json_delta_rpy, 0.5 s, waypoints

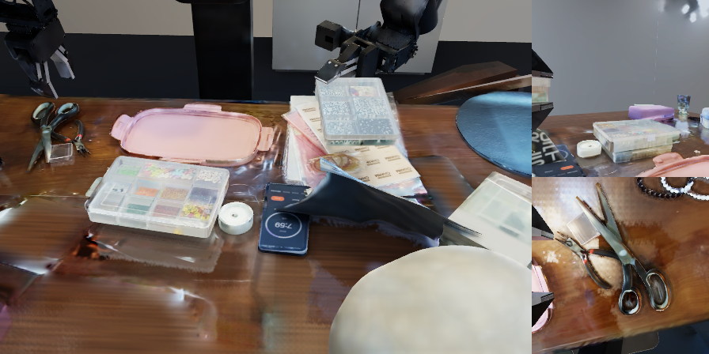R 280 -264 140, -20 7 -98, -93 32 21, 50. L 318 220 161, 74 -68 -3, -5 -2 -100, 23. Camera 1117 117 613, -77 0 -64, 0 100 0

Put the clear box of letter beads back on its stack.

{"right": {"position": {"x": -0.1, "y": 0.0, "z": 0.2}, "rotation": {"roll": 0.0, "pitch": 0.1, "yaw": 0.0}}, "left": {"position": {"x": 125.4, "y": 138.5, "z": 12.9}, "rotation": {"roll": 1.1, "pitch": -2.4, "yaw": 12.7}, "grip": 0.00}}
